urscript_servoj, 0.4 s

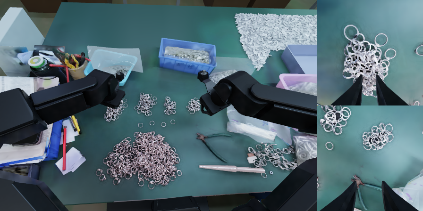R joints 53 136 -72 -117 -120 -44 79, 487 -181 113, 10 4 -99, 41 -91 1, 38. L joints -65 -144 65 101 117 33 -76, 561 176 32, 0 0 -100, -41 -91 0, 19. Torso joints 240. Base. Camera 264 47 583, 46 -9 -88, -9 -99 6
servoj([0.9236, 2.3735, -1.2507, -2.0456, -2.0969, -0.7603, 1.3719]) # right
rq_move(158) # right
servoj([-1.1267, -2.5116, 1.1337, 1.7553, 2.0386, 0.5731, -1.3181]) # left
rq_move(206) # left
set_torso([0.240])
set_base([0.000, 0.000, 0.0000])

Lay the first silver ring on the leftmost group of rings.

servoj([-1.1111, -2.5260, 1.1305, 1.7638, 2.0725, 0.6291, -1.3171]) # left
rq_move(160) # left
set_base([0.000, 0.000, 0.0002])
